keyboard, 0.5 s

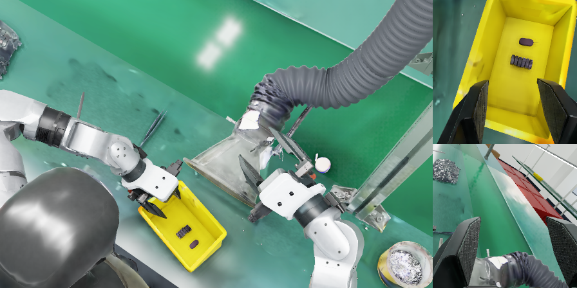R 60 619 292, -57 2 82, 69 -53 49, 56. L -89 883 291, 52 79 -32, -56 2 -83, 42. Camera 964, 0 90 43, 100 0 0

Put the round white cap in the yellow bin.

R> x1 L> a29 r28 w36 k5 q18 l8
